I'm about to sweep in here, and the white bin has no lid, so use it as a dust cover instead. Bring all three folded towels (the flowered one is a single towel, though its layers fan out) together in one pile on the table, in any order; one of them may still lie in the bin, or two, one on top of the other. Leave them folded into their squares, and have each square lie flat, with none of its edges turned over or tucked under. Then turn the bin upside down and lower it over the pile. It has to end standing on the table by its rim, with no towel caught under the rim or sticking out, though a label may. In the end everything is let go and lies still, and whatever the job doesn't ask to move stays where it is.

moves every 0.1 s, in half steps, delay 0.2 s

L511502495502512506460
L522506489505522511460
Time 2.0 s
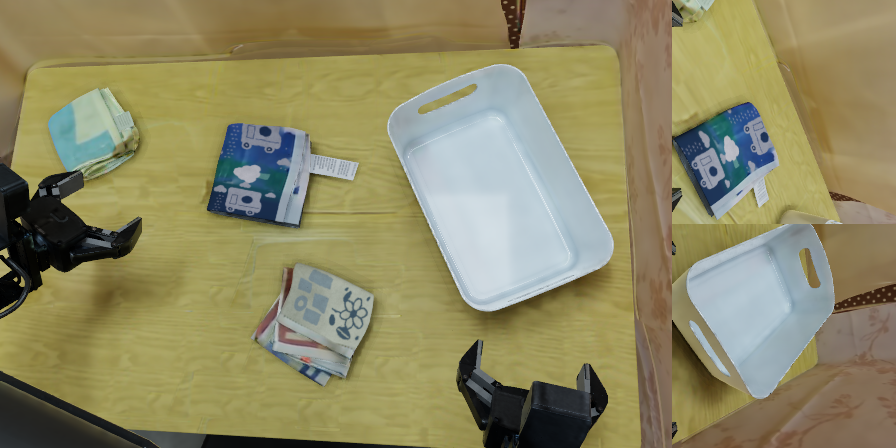C574 R530678257518557580597501477107e495619137 L402681307549559564580498440107e364621192

L541514477509542522460e422468538
L556520464509556531466e405462558
L563522458510564534479
L565520460512564532490
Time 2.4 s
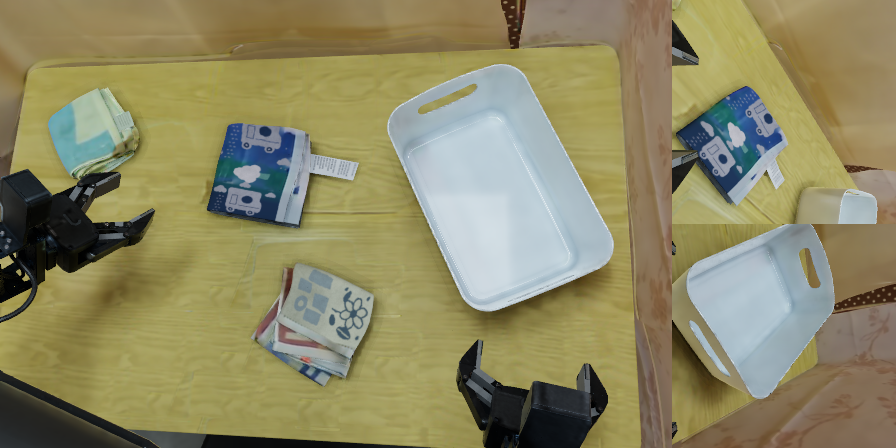C574 R530678257518557580597501477107e495619137 L407683305554562557565512425060e356618198

L564518462511564530500
L563516466513564529500
L559514468514564527500
L555514467514564525500
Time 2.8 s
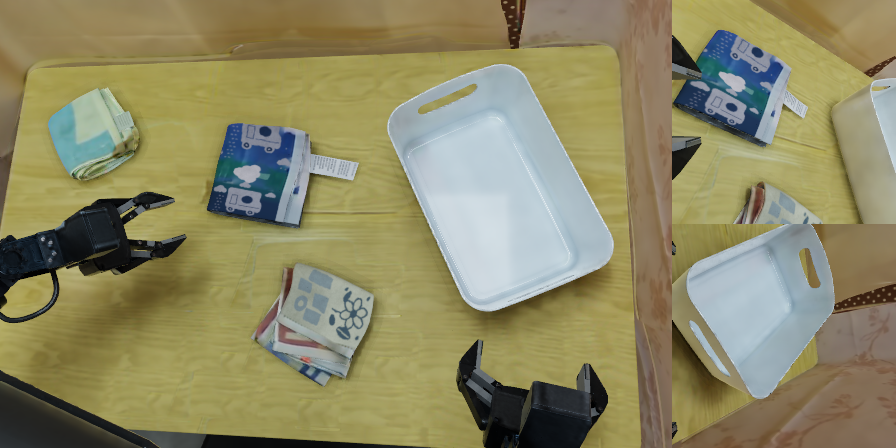C574 R530678257518557580597501477107e495619137 L419687298559572536520530407045e342613213

L549516469517566522500
L545516470518566520500
L537516470518564520500
L534514473520566517500
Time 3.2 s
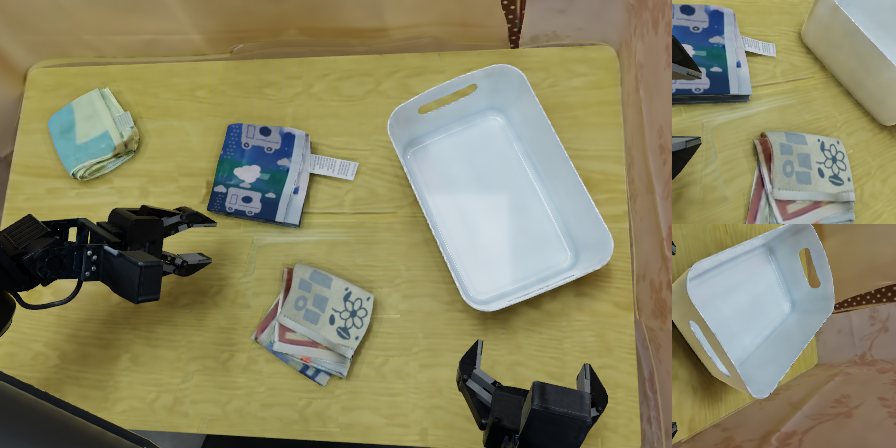C574 R530678257518557580597501477107e495619137 L429690291558580517469541414045e336612233

L530514474521566513500
L525514478520566511500
L520516477519568509500
L520514482521568506500
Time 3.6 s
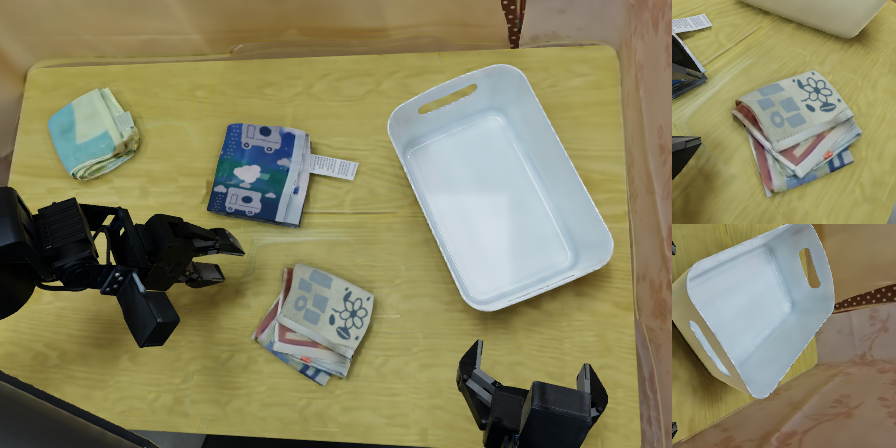C574 R530678257518557580597501477107e495619137 L436693284553585502429545446045e337612247

L518514482521566506500
L520514482521566506500
L521512481519566507500
L524510482519566507500
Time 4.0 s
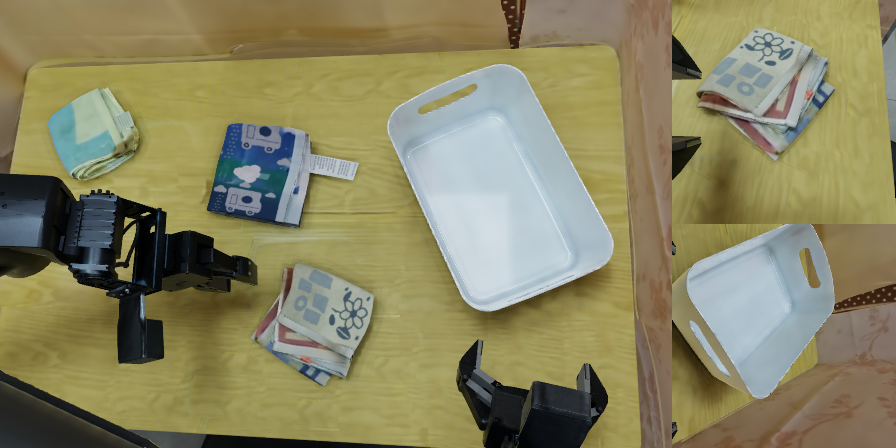C574 R530678257518557580597501477107e495619137 L439697277544589488410544501045e343616258

L520508490516550504500
L517504495511534501500
L508502498504516501500
L504500501
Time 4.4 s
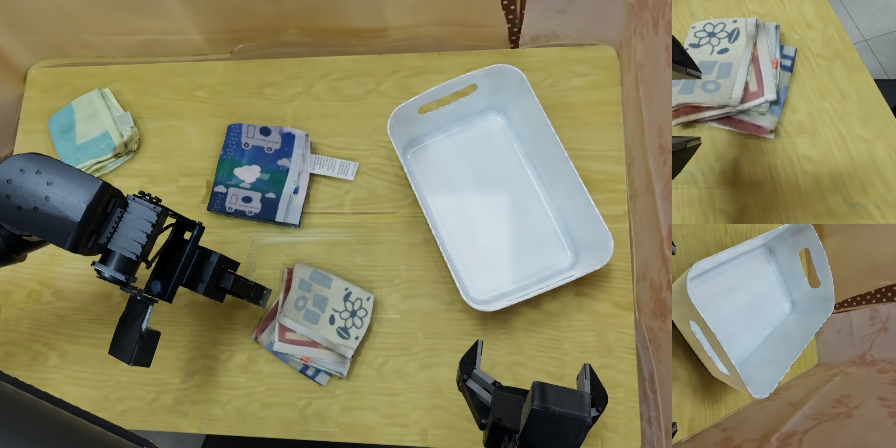C574 R530678257518557580597501477107e495619137 L442699274536592483416539536045e349620264

hold
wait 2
L502510499
L504518499
L505536496
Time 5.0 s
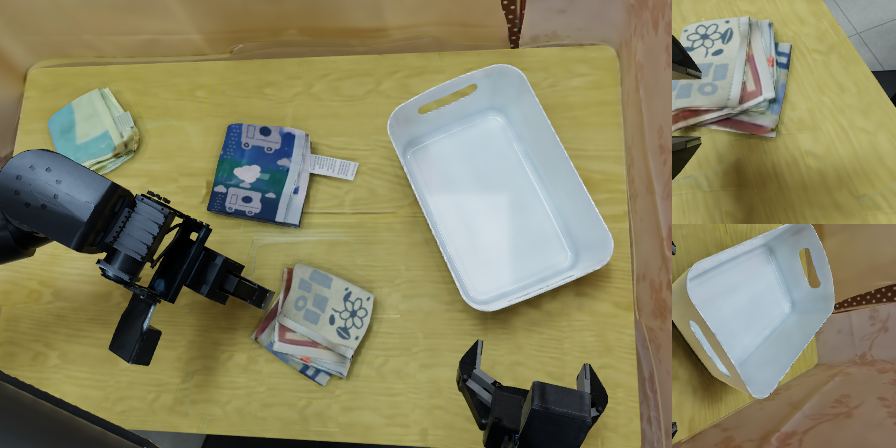C574 R530678257518557580597501477107e495619137 L443700274535592483417539540045e351622265

L509550495
L508554493
L509552495500502500500
L503540497
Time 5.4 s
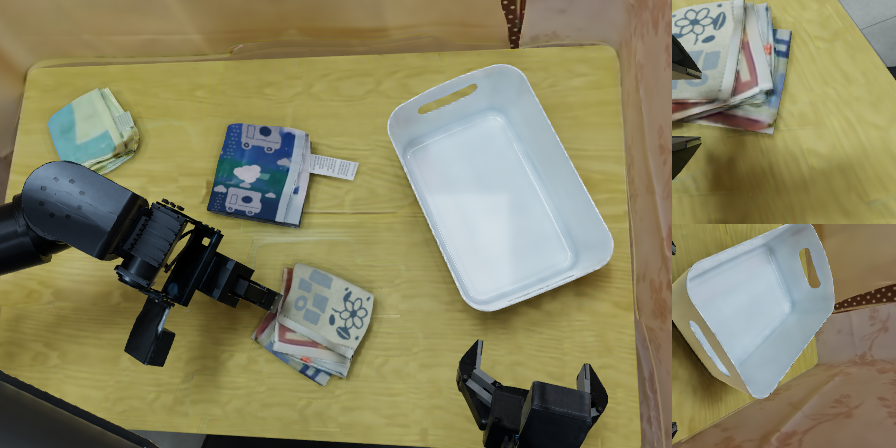C574 R530678257518557580597501477107e495619137 L445709273535592483417539540045e355625264

L501526498
L500512500
hold
hold
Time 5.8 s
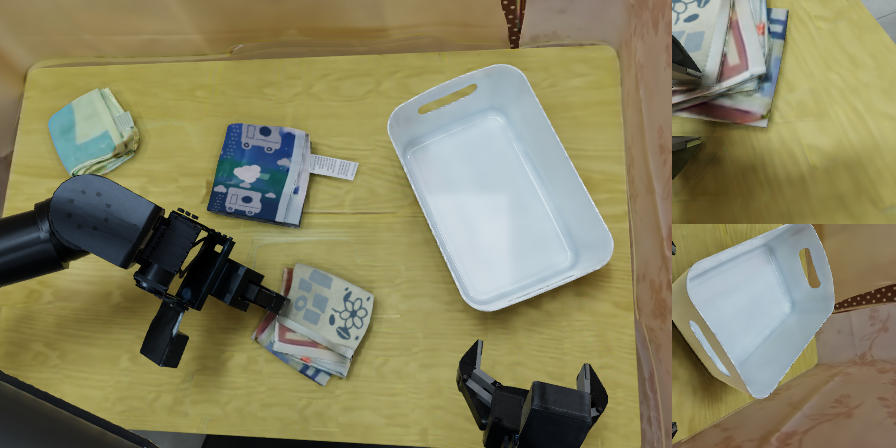C574 R530678257518557580597501477107e495619137 L445715273534592483417539541045e357628263

hold
L500500500500500500460
L500500500500500500460
L500500500501500502468
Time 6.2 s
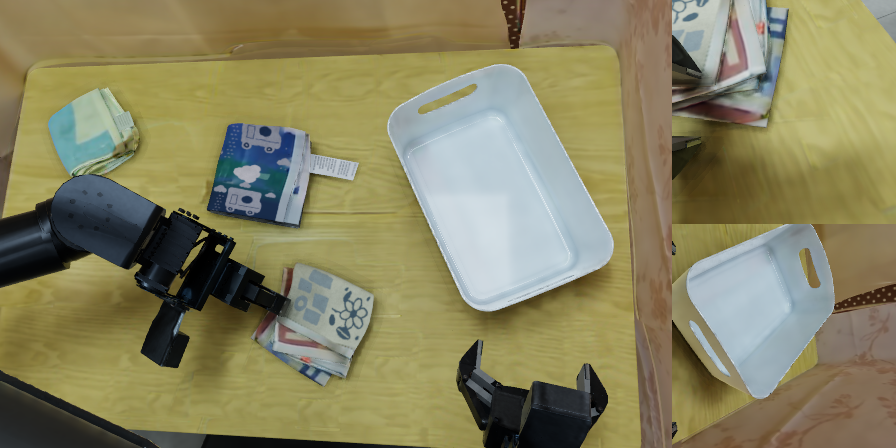C574 R530678257518557580597501477107e495619137 L446715273535592483418539541032e357628263

L498502499501500502486
L499502498500500500491
L499502498500500500491
L498502499500500500491
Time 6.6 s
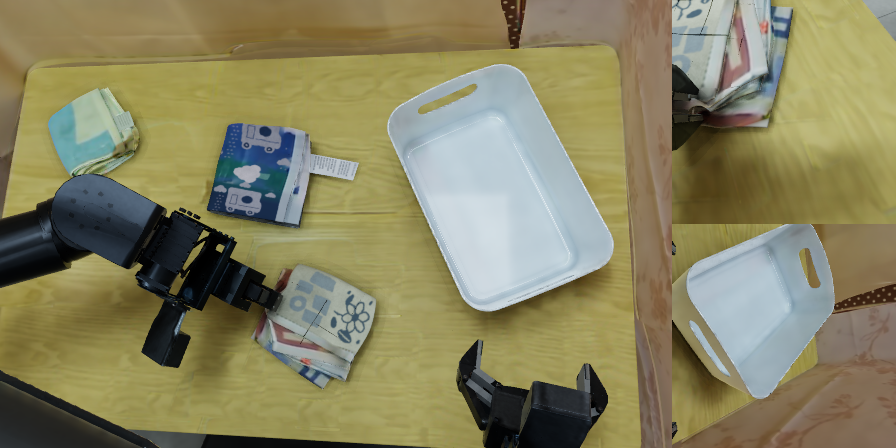C574 R530678257518557580597501477107e495619137 L446715273534592483417538541010e358628263

hold
hold
hold
hold
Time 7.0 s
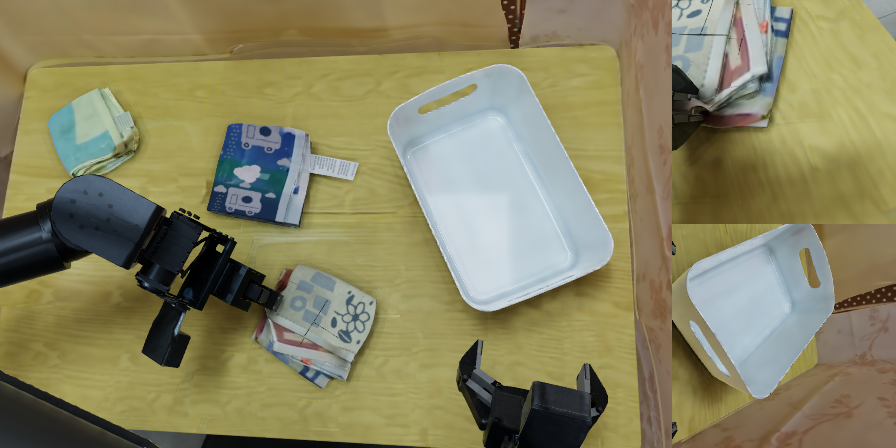C574 R530678257518557580597501477107e495619137 L446715273535592483418539541010e357628263

L498492501496500493491
L498484501491500484491
L495470506485500471491
L497460509482498460491
L493456512478498454491
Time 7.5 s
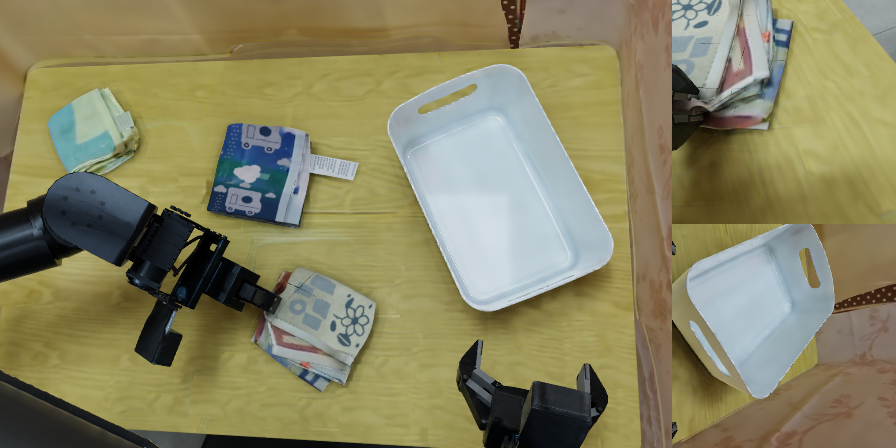C574 R530678257518557580597501477107e495619137 L446712272543587478422549539010e355626264

L494454508477500453491
L498454509477498453491
L506452505474498449491
L509446502474498447491
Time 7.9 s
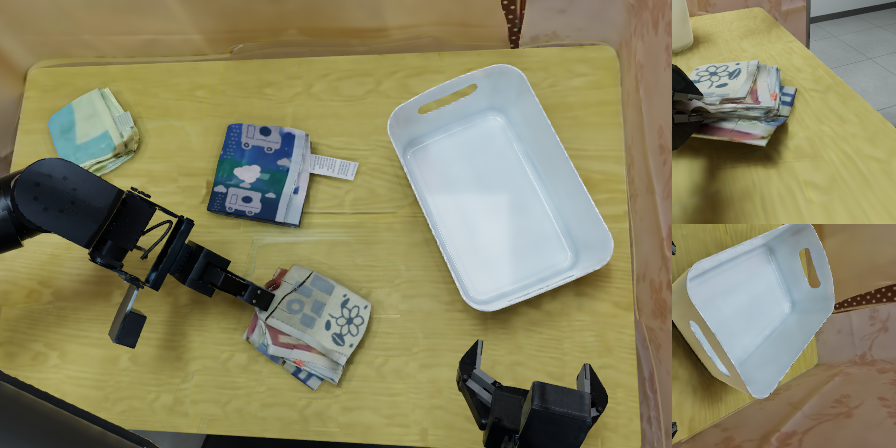C574 R530678257518557580597501477107e495619137 L446703272570562464445579528010e350621265

L513440500473498445491
L515424502474500447491
L518412503477500453491
L525410522482496462491
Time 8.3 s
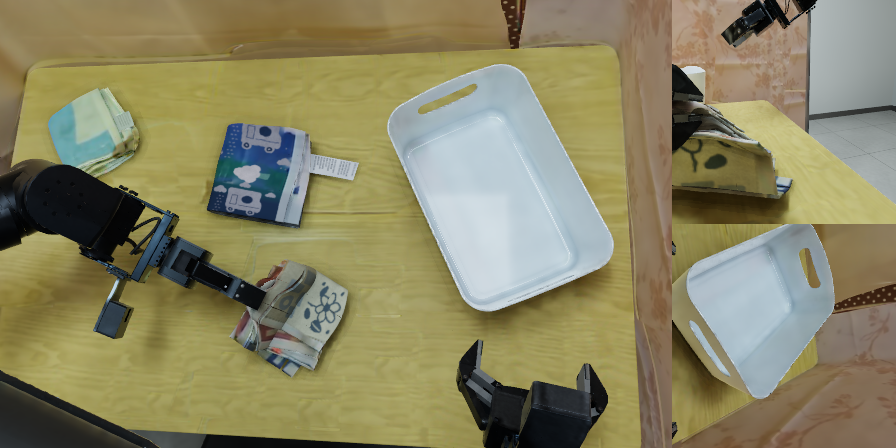C574 R530678257518557580597501477107e495619137 L447690271587521456481598509010e351622265

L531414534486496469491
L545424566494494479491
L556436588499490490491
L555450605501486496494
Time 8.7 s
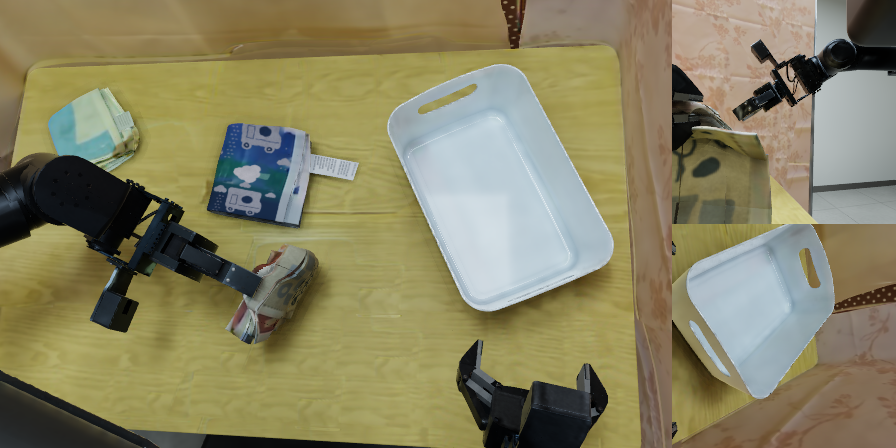C574 R530678257518557580597501477107e495619137 L452673275590493457506600495008e354623267

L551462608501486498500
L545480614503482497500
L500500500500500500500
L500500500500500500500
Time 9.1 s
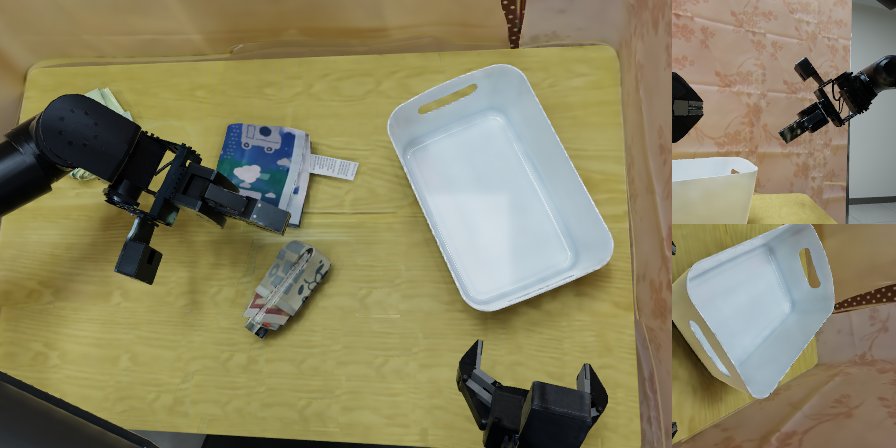C574 R530678257518557580597501477107e495619137 L463666297594491467508600495000e361625273

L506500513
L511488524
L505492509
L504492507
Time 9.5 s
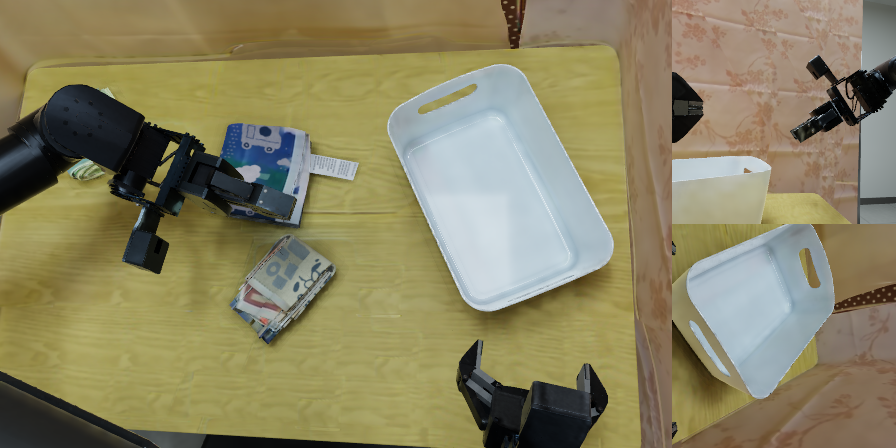C574 R530678257518557580597501477107e495619137 L462667296594491467507600495000e363626274

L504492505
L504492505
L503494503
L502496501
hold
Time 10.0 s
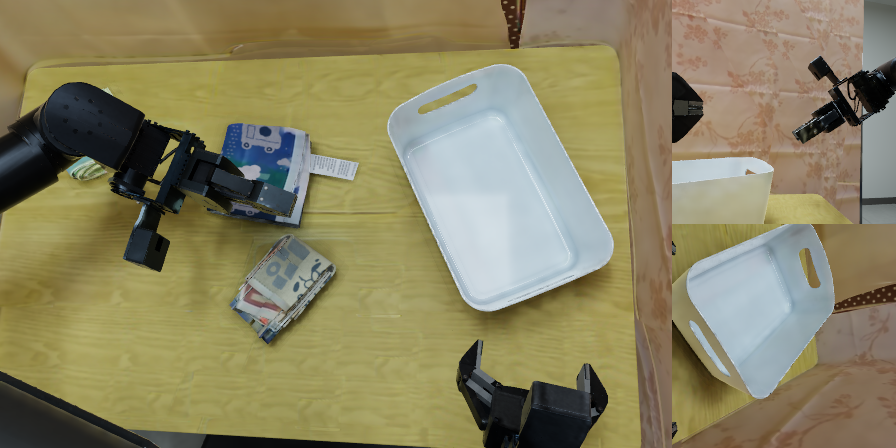C574 R530678257518557580597501477107e495619137 L462666297594491467508600495000e363626274

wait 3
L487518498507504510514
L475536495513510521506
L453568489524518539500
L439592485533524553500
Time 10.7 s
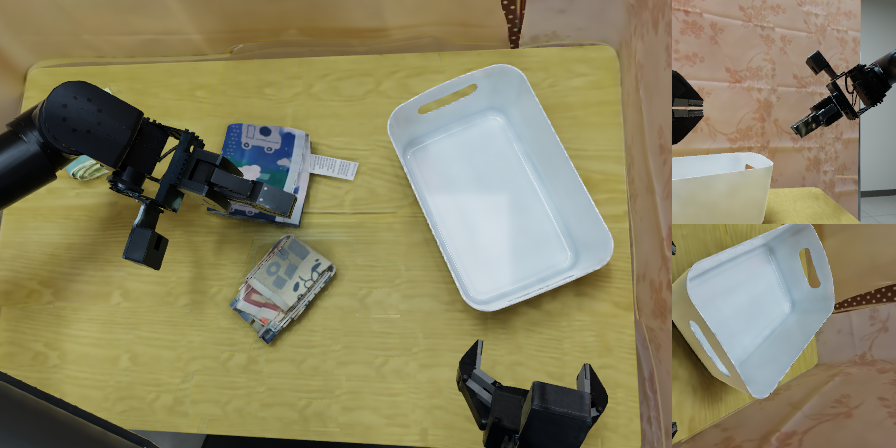C574 R530678257518557580597501477107e495619137 L460670296593499464501600500007e362624275

L431596485534526559500
L430596483534526557500
L430594483536526556500
L430594481534526557500
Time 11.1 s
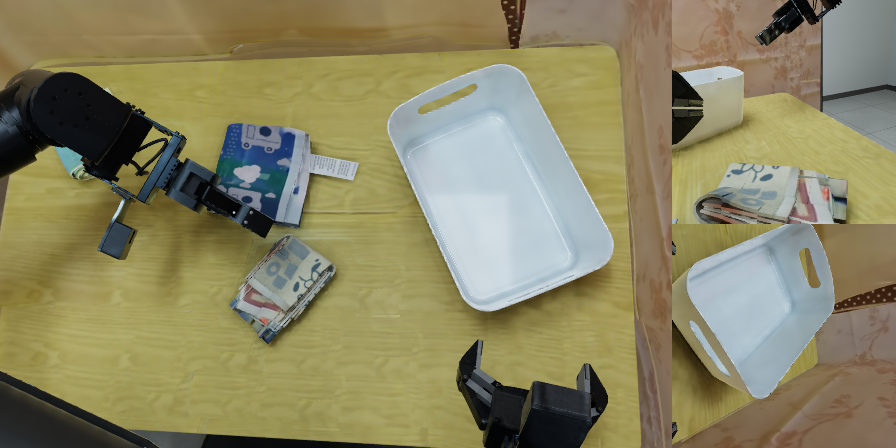C574 R530678257518557580597501477107e495619137 L449688294579540454467591524002e359620278

L448570486525520541500
L467548487517514528500
L483524493508508514500
L496506495
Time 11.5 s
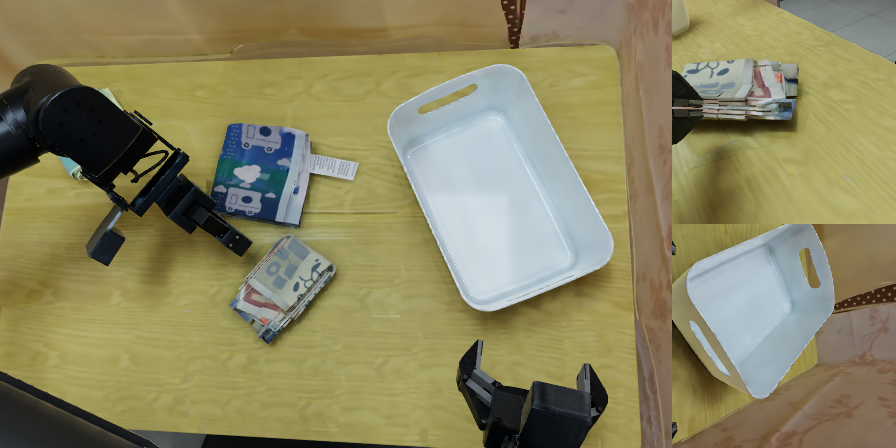C574 R530678257518557580597501477107e495619137 L435706291549576457443565550002e359619279

hold
hold
hold
hold
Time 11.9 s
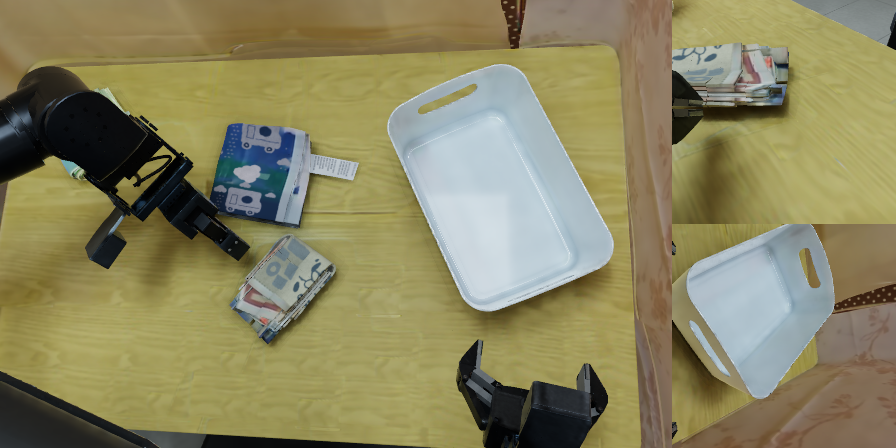C574 R530678257518557580597501477107e495619137 L435707290548577457443564552002e360619279

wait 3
L501508498497500497500
L503514497494500493500
L507528494489500491500
L508538493485500486500
L509532489488500489500
L511524486492500494500
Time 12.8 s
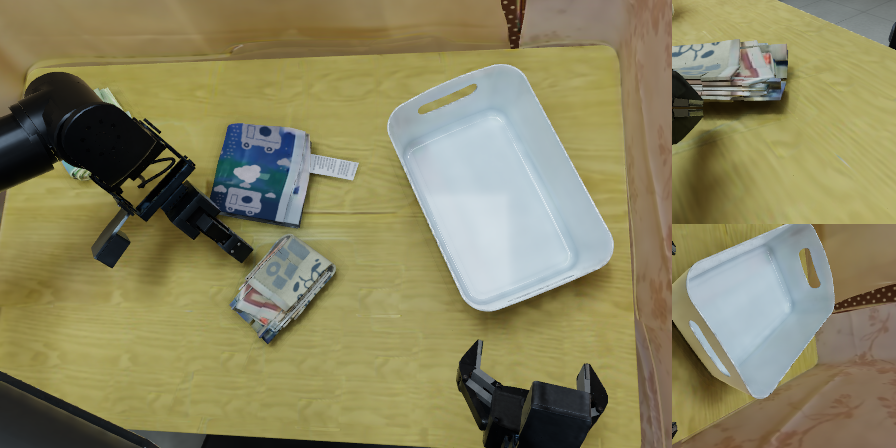C574 R530678257518557580597501477107e495619137 L436711290554569451449573546002e362621280

L517508487
L518498484
L518488484
L518486482
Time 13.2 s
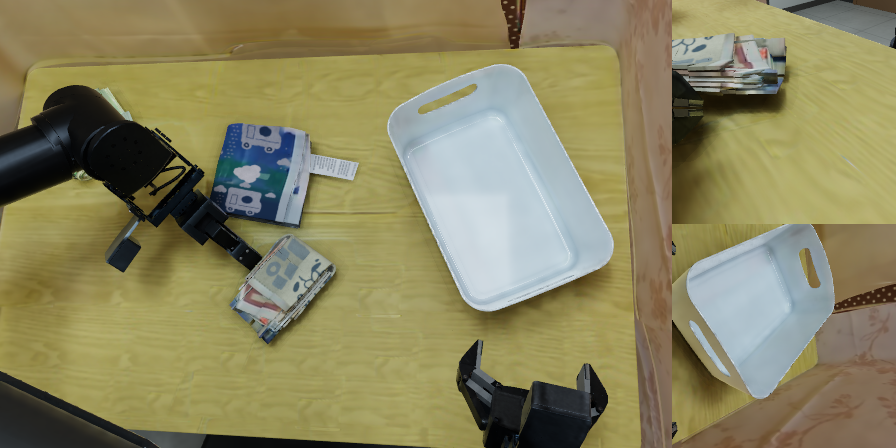C574 R530678257518557580597501477107e495619137 L438714288556566449451575544002e366623280

L520488482
L521492479500500500500
L522494477503500503500
L524496474503500503500
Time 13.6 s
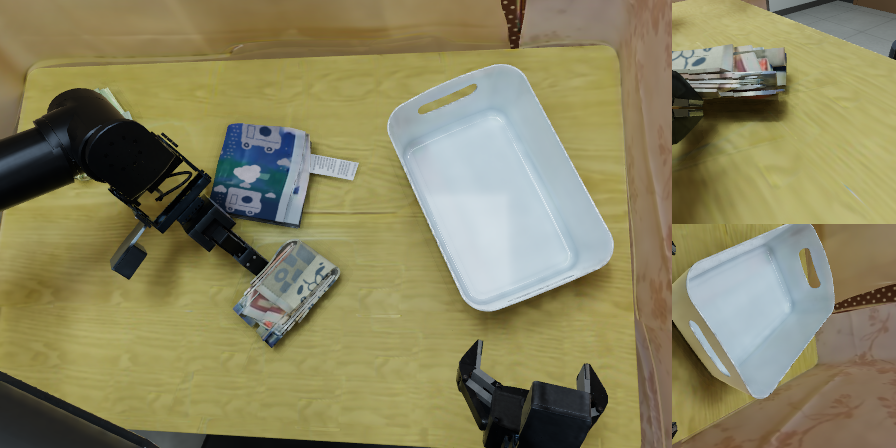C574 R530678257518557580597501477107e495619137 L442712284555566450451575544002e365624278

L525496474506500505500
L525498474506500507500
L527496473506500507500
L526498475506500507500
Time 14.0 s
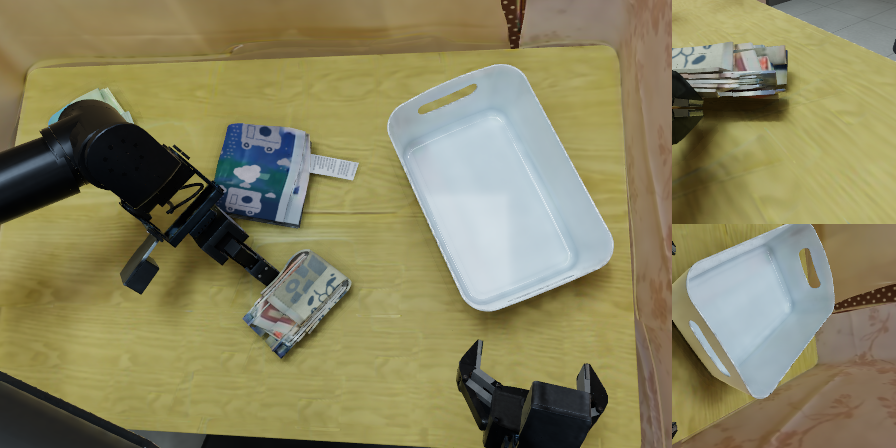C574 R530678257518557580597501477107e495619137 L446712281553571453447571547002e365625276

L512484486507500510500
L499472498510500514500
L482462518517502516500
L468458526521502521500
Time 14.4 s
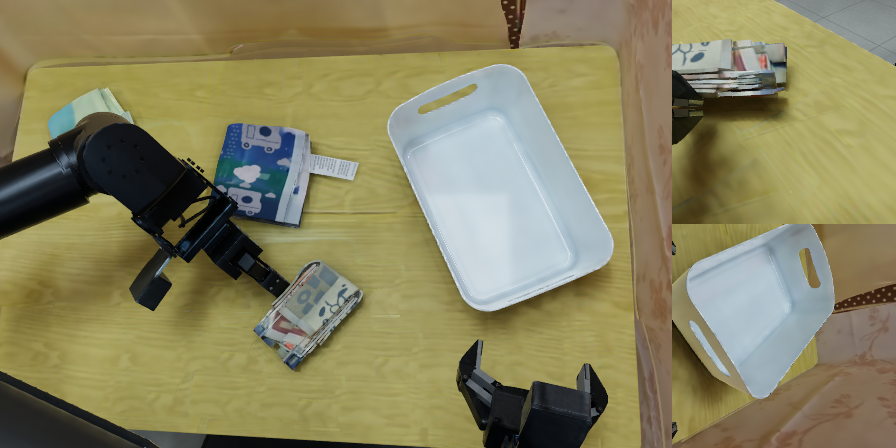C574 R530678257518557580597501477107e495619137 L449710278547578458442563551002e365627274

L472466525515500516500
L482476518509500510500
L490488507506500505500e490486509
L499494502e494488508
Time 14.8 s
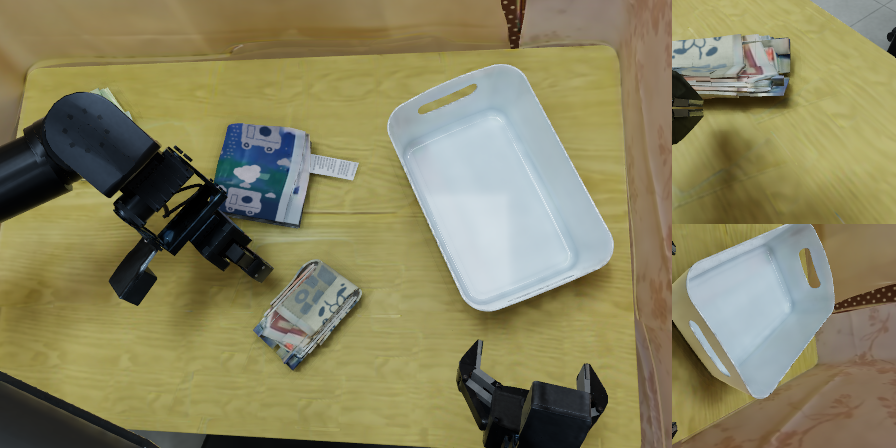C574 R530678257518557580597501477107e495619137 L444703282536587467435549558002e362625274

hold
hold
hold
hold
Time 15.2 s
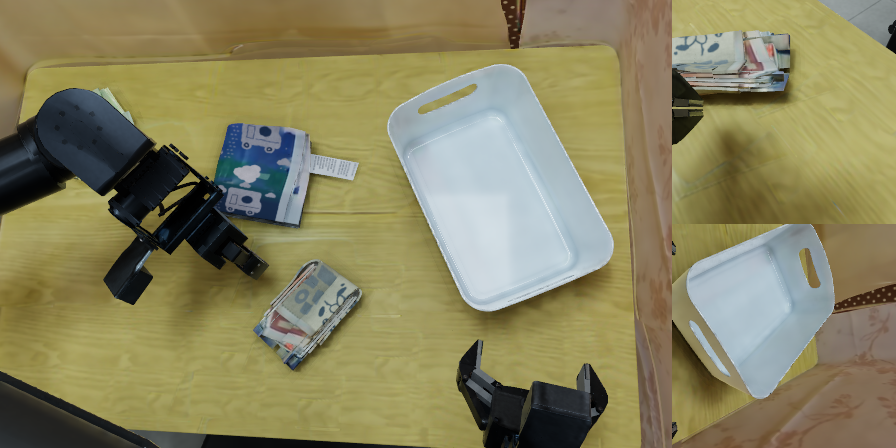C574 R530678257518557580597501477107e495619137 L443702283535588469434547559002e361623275

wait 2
L505504494498500499500
L509510489494500495500
L519518480491500490500
L525524474488500487500
L523526472489500493500
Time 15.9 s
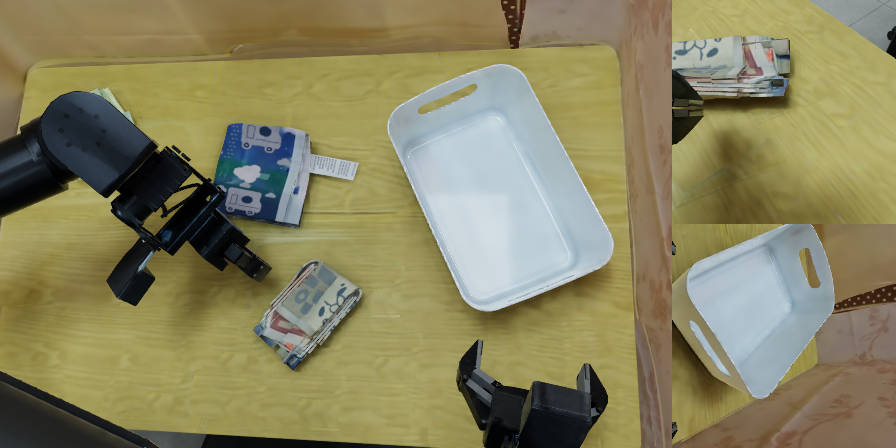C574 R530678257518557580597501477107e495619137 L446704281539586466437552558002e362624275

L518524476494500495500
L517518480
L513516481
L516514483
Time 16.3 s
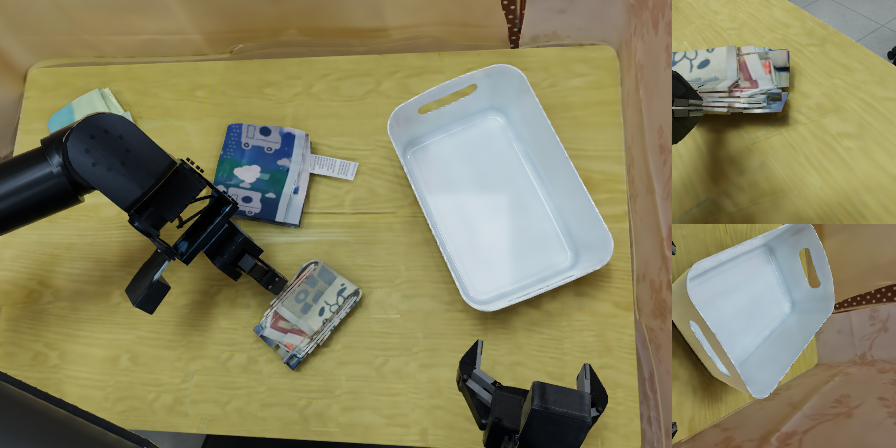C574 R530678257518557580597501477107e495619137 L449707277543582462439557555002e364627274

L517512480
L516512478
L516512478
L515512479
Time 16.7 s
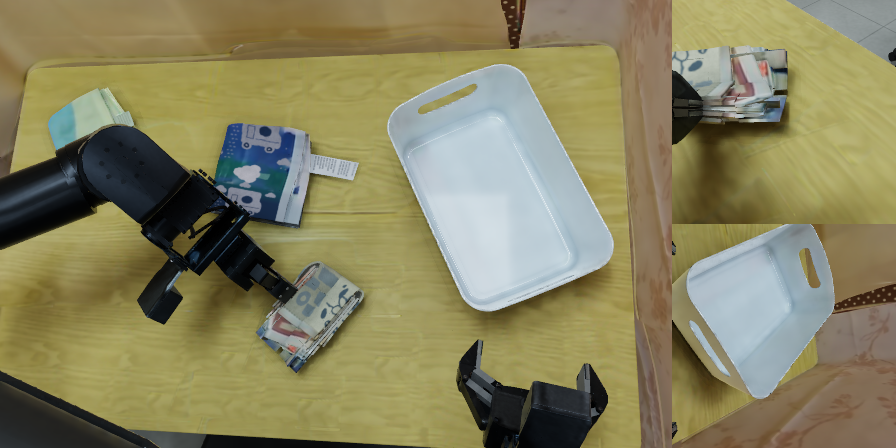C574 R530678257518557580597501477107e495619137 L453710275543582462440558555002e367629272

L516514478
L515512479
L512510478
L498494488502500508500
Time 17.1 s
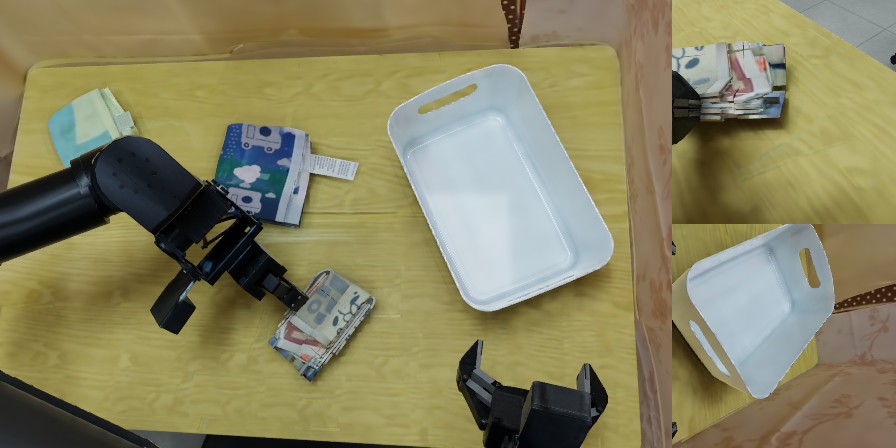C574 R530678257518557580597501477107e495619137 L457711272544581462440558555002e369631271

L487478498505500511500
L474464516509500510500
L464462532512500511500
L469472528509500510500
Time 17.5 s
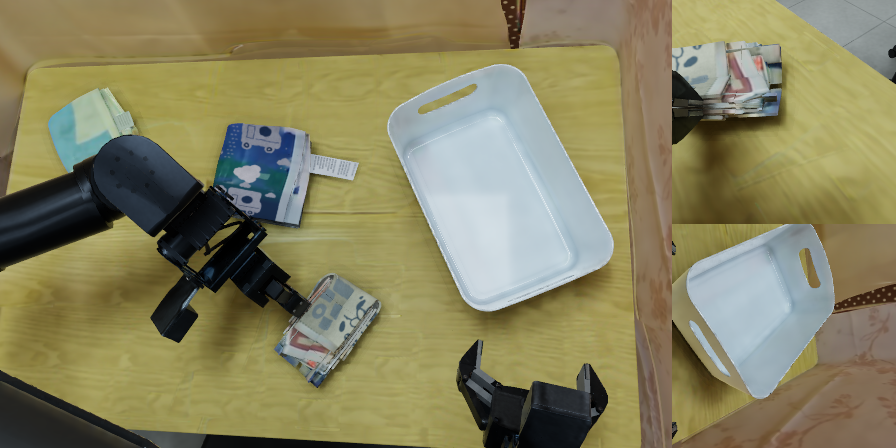C574 R530678257518557580597501477107e495619137 L456708271539585465437553557002e368631271

L479478521506500507500
L491488511
L497496505
hold
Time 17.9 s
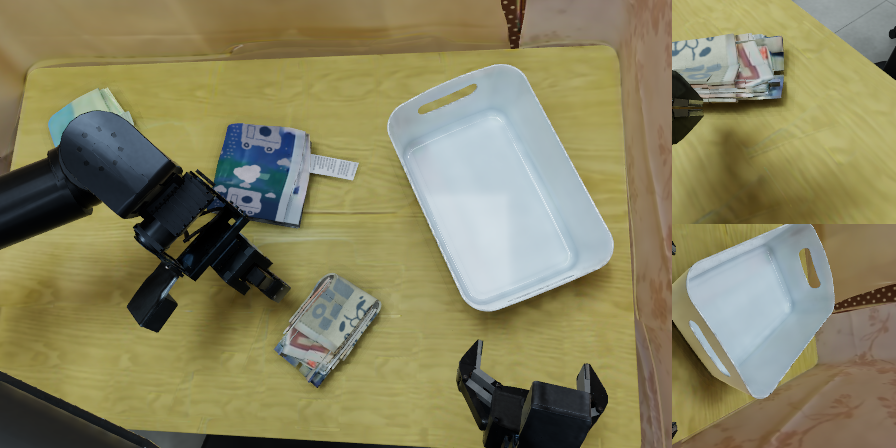C574 R530678257518557580597501477107e495619137 L451702275534589469434546559002e365628272

hold
R492504500502492493460 L486498508499500498540
R483508499502482487460 L473494514497498497540
R463520494504464478460e587476476 L446488529494492493530
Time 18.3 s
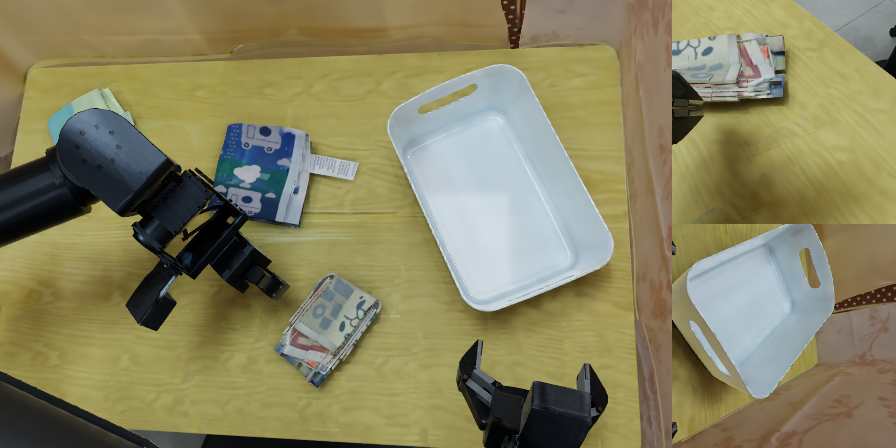C574 R530678257518557580598500478103e496618136 L451702276535589469434546559008e364627272

R450524494507452467461e604474479 L427484536491490490511
R442534488505446461474 L413484545493490490500
R441532491508446464486 L415484542493490490500
R444532494508446464500 L414484541491490490500
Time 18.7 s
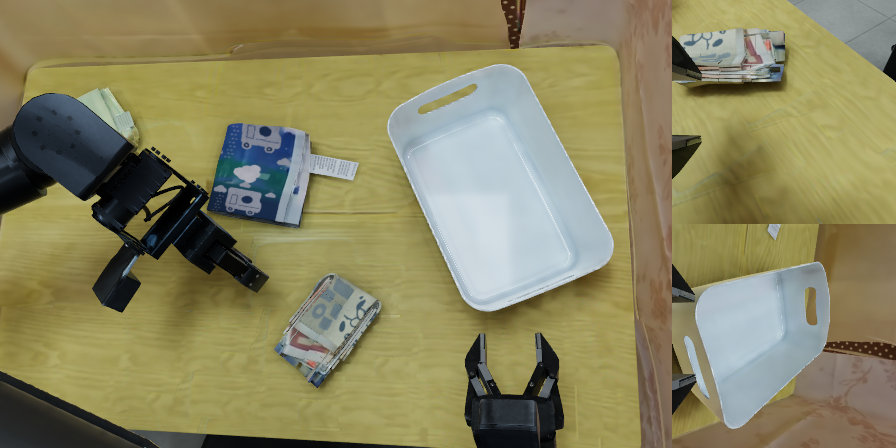C574 R521681257505549587597476508044e512615134 L438698283544583466435556552043e354619272

R446530495507446462500 L417484542491488490500
R447526497509446462500 L435490534494490493500
R449526497509446462500 L454494522495494497500
R451526498509446462500 L480498508
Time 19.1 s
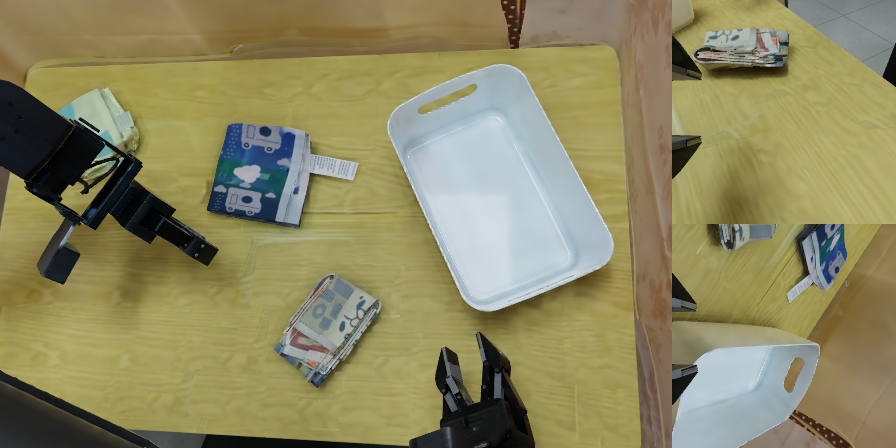C574 R511686256485545588580453537041e524614136 L424695290552577464437563545043e346611272

R451526498512446463500 L491502505
R451526498512448463500
R452526500512448463500
R450526500512446463500
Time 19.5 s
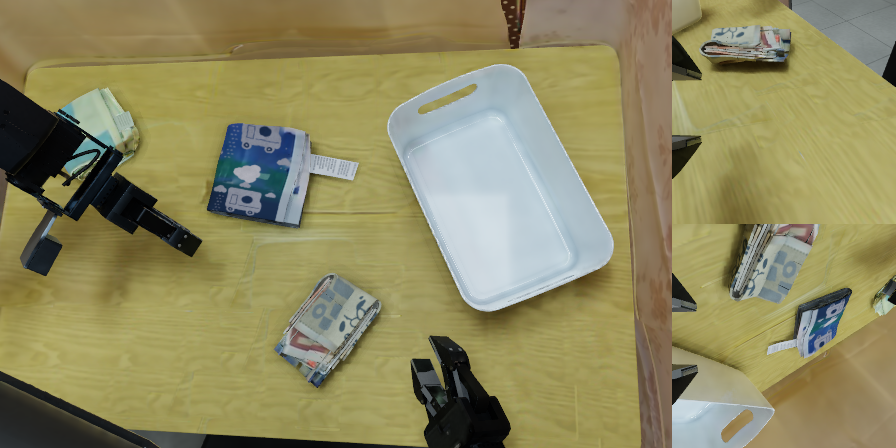C574 R500691255464546582544431558041e536616143 L420694292554576464437565542043e344608272

R454526501511446461500
R454526501512448463500
R452524502512448463500
R452524502512448463500
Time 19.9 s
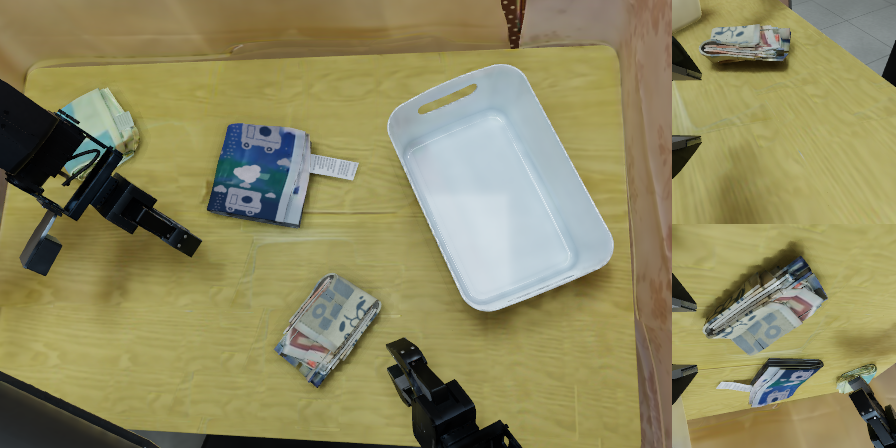C574 R488698254447553566493420559041e543620152 L420694292553576464437565542043e344608272

R455522503512448465500
R468516505511462474500
R478508509507476483500
R487504504504488493500
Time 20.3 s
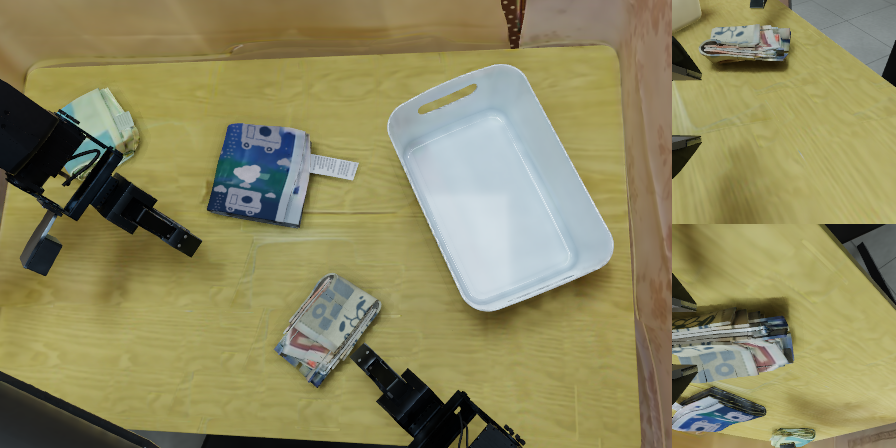C574 R480703252441562551458422546041e545624160 L420694292553576464437565542043e344608272

R495500504
hold
hold
hold
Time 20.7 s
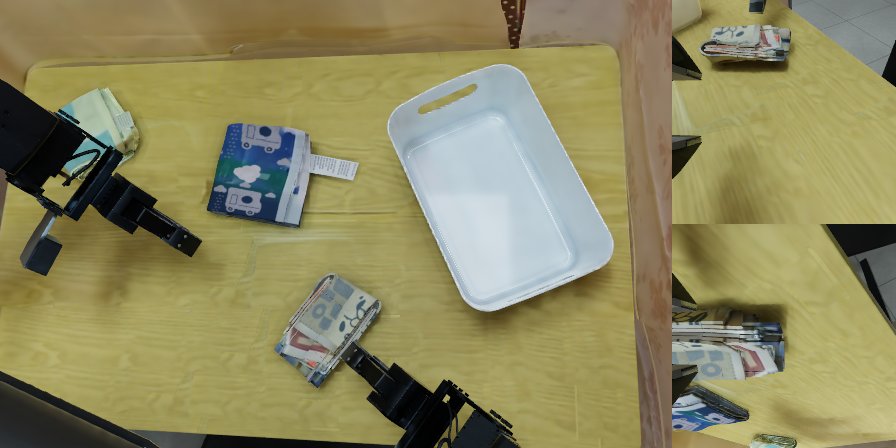C574 R478704253440564549450423540041e545626163 L420694292553576464437565542043e344608272

hold
R493508506
R488516510
R477528520
R471536528
R471532528
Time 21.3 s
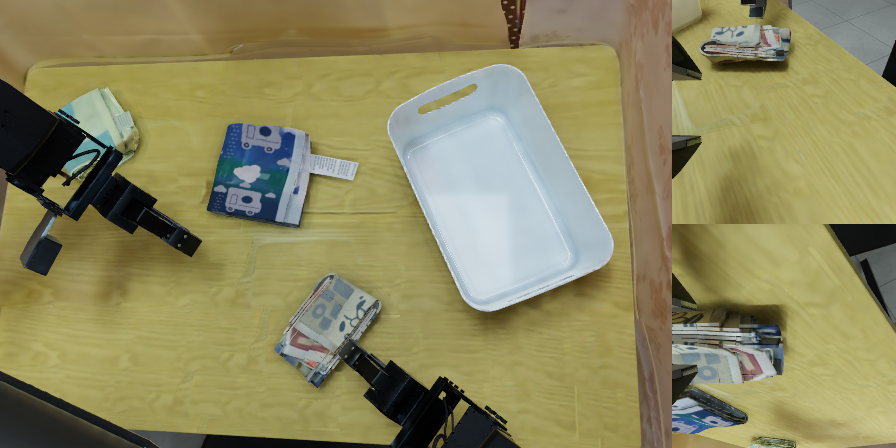C574 R477706254440564548450423540041e544628164 L420694292553576464437565542043e344608272

R474526525
R480518518
R487512512
R495508506
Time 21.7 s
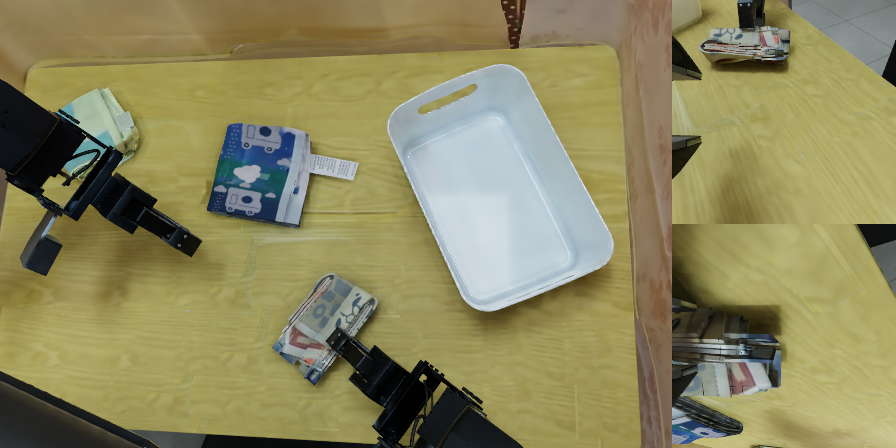C574 R471713259440564549450423540041e538633169 L420694292553576464437565542043e344608272

R498504499
R499502496
hold
hold
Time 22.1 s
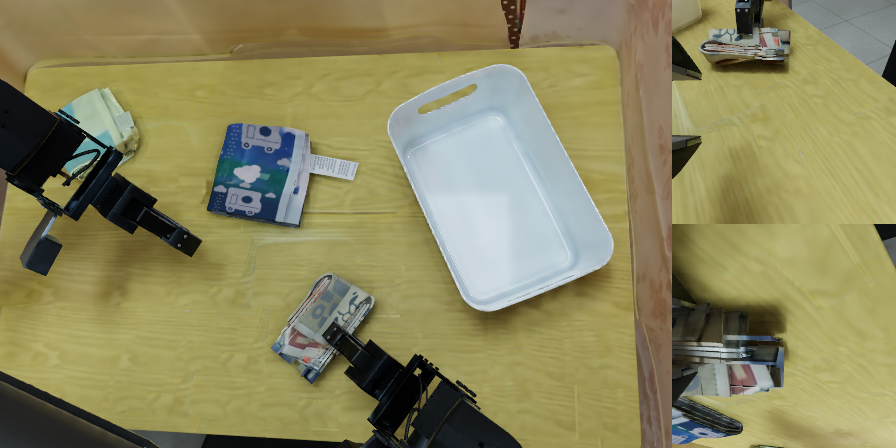C574 R470713260440564549450423540041e537634170 L420694292553576464437565542043e344608272

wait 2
R499502498498500499495
R501502498498500499495
R500502500500500500490
R500502500500500500490
R501502498500500500490
R501502498500500500490
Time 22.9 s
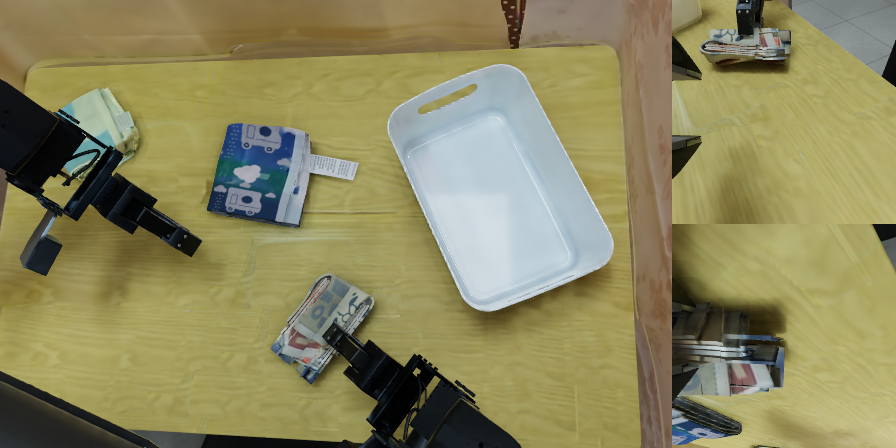C574 R470713260440564549450423540034e537635170 L420694292553576464437565542043e344608272

R503504497498500499490
R503504497498500499490
R503504497499500498495
R503504497499500498495
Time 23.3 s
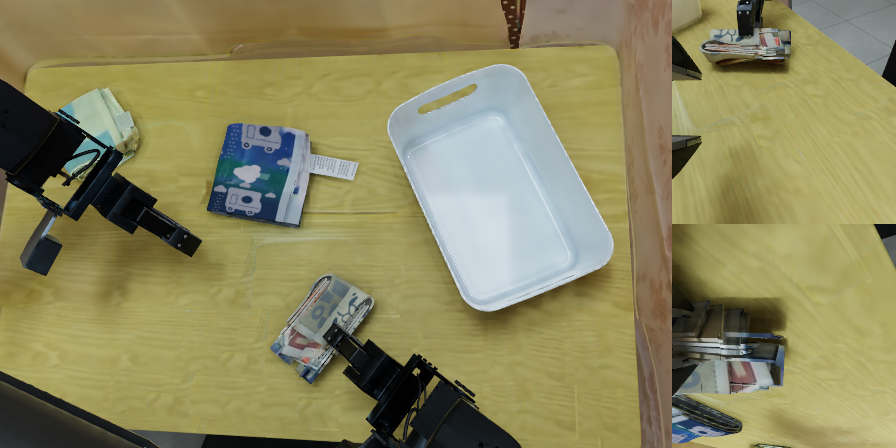C574 R470713260440564549451423540028e537635170 L420694292553576464437565542043e344608272

R503504497499500498495
R503504497499500498505
R503504497
R503504497
R503504497
R503504497
R503504497
R503504497
R503504497
R503504497
R503504497
R503506497
R503504497
R503502497
R503498497
R503490497
R504484499
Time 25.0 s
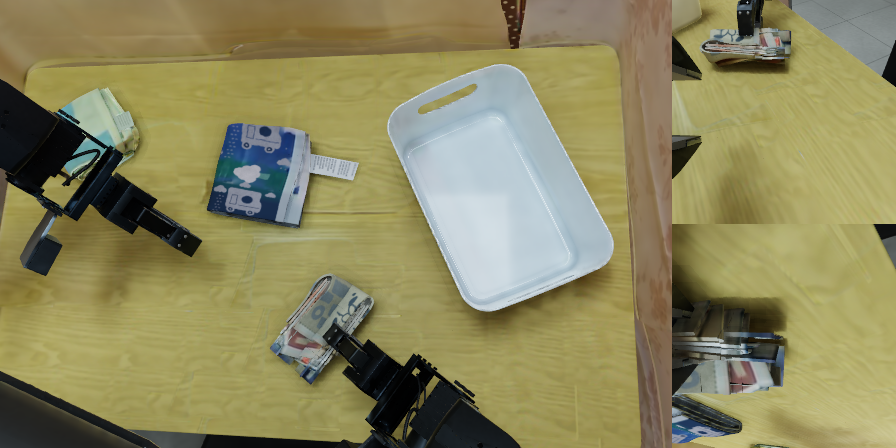C574 R470713260440564549450423540028e537634170 L420694292553576464437565542043e344608272

R503482503
R502484506
R502488506
R502492506
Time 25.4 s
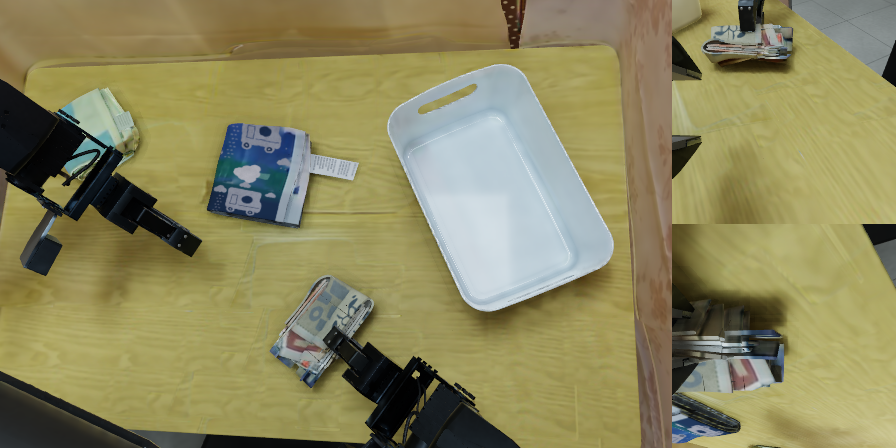C574 R470711259441565548449424541028e538634169 L420694292553576464437565542043e344608272

R502494506
R502494506
R502494506
R502494506
R501496504
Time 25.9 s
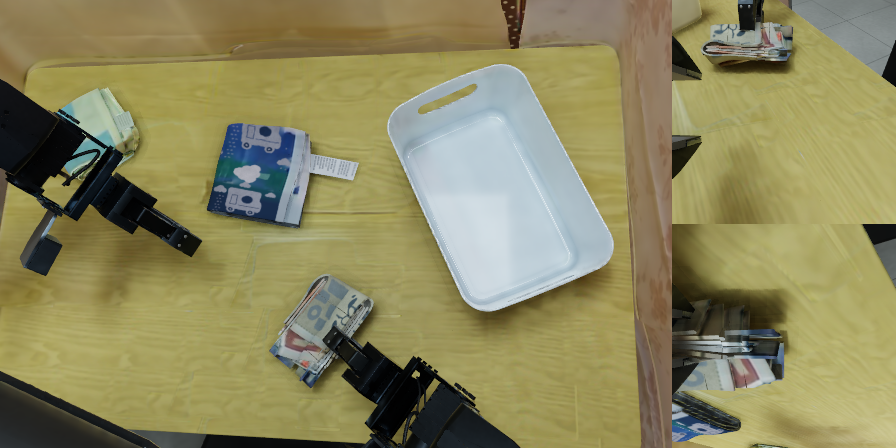C574 R470711259441565548450424541027e538633169 L420694292553576464437565542043e344608272

R501498504
R501498502
hold
hold
